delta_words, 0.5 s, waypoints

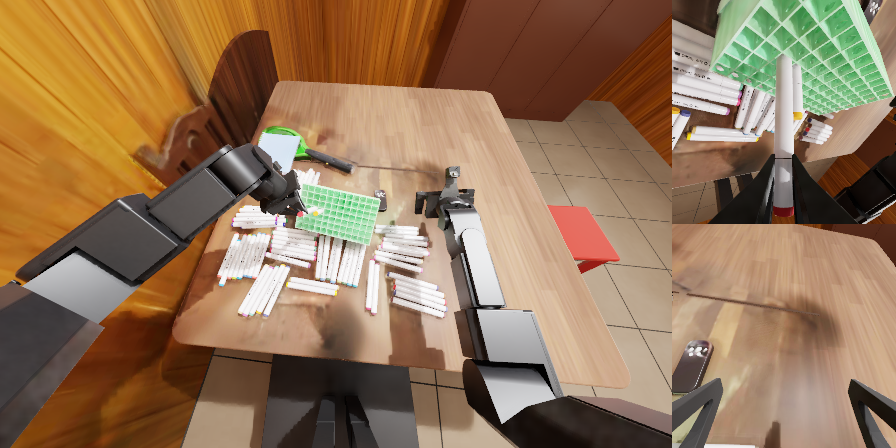R 302 503 391, 11 51 85, 99 -15 -4, 99. L -83 447 293, 51 86 -6, 82 -46 33, 13. Base. Camera 646, 0 87 50, 100 0 0

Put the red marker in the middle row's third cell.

R right 0 close 1 L right 7 down 30 away 21 tipaway 0 close 13 B500500500
